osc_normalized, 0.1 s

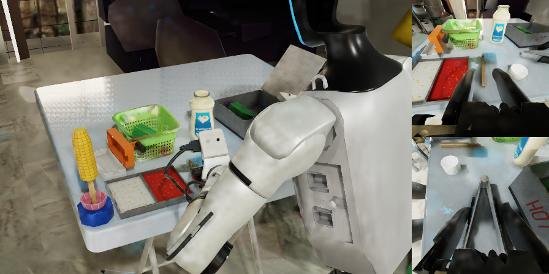R 250 -246 18, 45 58 -68, 79 -61 1, 62. L 275 -7 52, 79 -49 -37, -53 -85 1, 25. Camera -261 594 571, 58 -66 -48, -75 -66 0

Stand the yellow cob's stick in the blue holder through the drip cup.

[0.000, 0.001, 0.050, -0.056, 0.053, -0.004, -0.69, 0.000, 0.000, 0.000, 0.000, 0.000, 0.000, 0.37]
